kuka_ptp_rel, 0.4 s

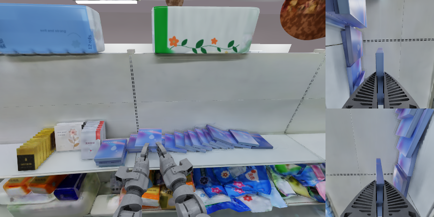R joints -93 7 -19 -104 77 -4 4, 431 40 144, 94 34 -4, -4 -1 -100, 18. L joints 91 18 31 -110 -97 -28 -8, 425 98 144, 99 -11 -1, 1 -1 100, 16. Base. Camera -109 25 649, 89 -2 -46, -2 -100 0

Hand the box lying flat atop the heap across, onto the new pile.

R: PTP_REL {A1 0.01, A2 0.00, A3 0.00, A4 0.06, A5 0.01, A6 0.05, A7 0.16}
R: GRIP(45.2)
L: PTP_REL {A1 -0.04, A2 -0.03, A3 0.03, A4 0.08, A5 0.03, A6 -0.01, A7 -0.17}
L: GRIP(0.0)
